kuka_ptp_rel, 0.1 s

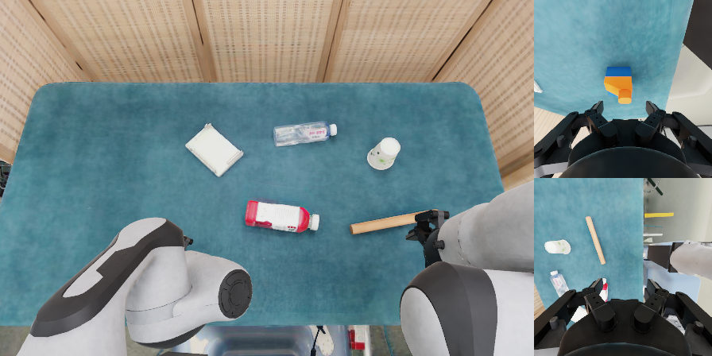R joints 0 -40 -1 -154 1 112 45, 327 -247 309, -2 2 -100, -100 0 2, 85. L joints 18 -12 -41 -167 53 139 -8, 317 245 111, 17 62 -77, -97 26 -1, 85. Camera 253 2 870, 35 2 -94, 7 -100 1

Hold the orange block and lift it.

L: PTP_REL {A1 -0.16, A2 -0.45, A3 0.41, A4 -0.18, A5 -0.14, A6 0.25, A7 0.44}
